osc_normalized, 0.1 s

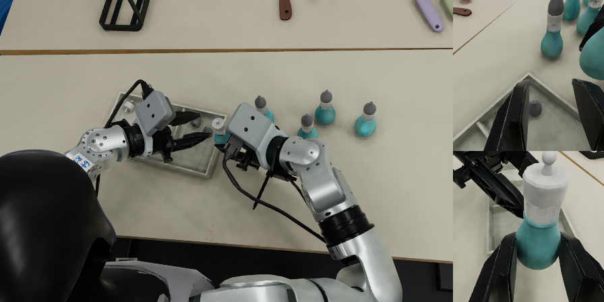R 283 -72 87, 41 83 -37, 89 -45 -1, 28. L 311 -22 80, 41 -78 -47, -89 -46 -1, 33. Camera -8 -203 742, 37 18 -91, 4 -98 -18

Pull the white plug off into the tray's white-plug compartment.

[0.000, 0.000, 0.000, 0.000, 0.000, 0.000, 1.00, -0.067, -0.035, 0.099, -0.041, -0.013, -0.046, 0.19]
